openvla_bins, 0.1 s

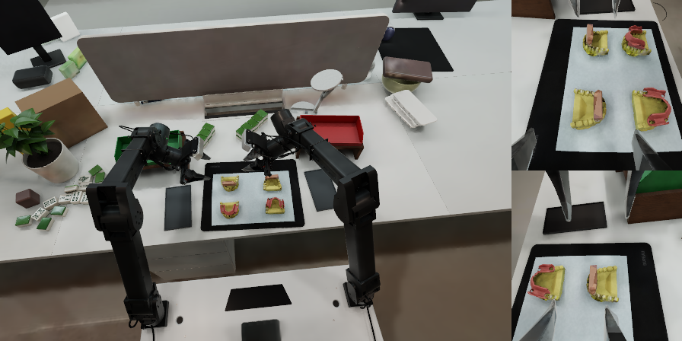R -27 -22 878, -79 41 46, -5 -78 62, 39. L -169 -9 898, 80 29 53, 6 84 -54, 76. Camera 887, -2 -54 -84

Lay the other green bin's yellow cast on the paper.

128 128 129 128 128 128 117 128 128 128 128 128 128 222
